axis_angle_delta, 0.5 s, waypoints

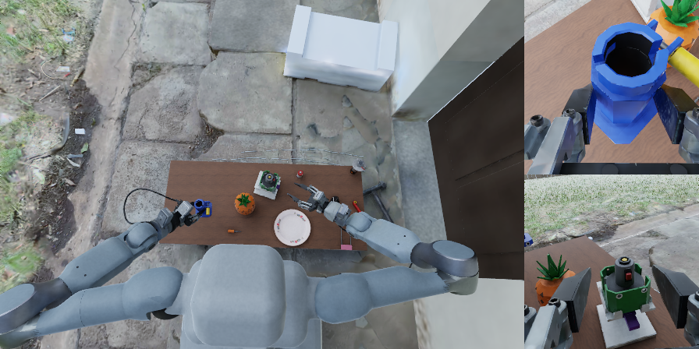R 384 -152 381, 51 83 -22, 85 -52 0, 54. L 306 232 348, 52 -46 -72, -66 -75 1, 44. Camera 70 -38 1529, 31 1 -95, 3 -100 0

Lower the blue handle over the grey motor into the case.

right position: -0.5 -0.8 -0.5; rotation: 0.83 -0.44 0.34 2.8; gripper: 5.5
left position: 3.2 -6.0 3.9; rotation: -0.11 -0.24 -0.96 4.7; gripper: 3.2
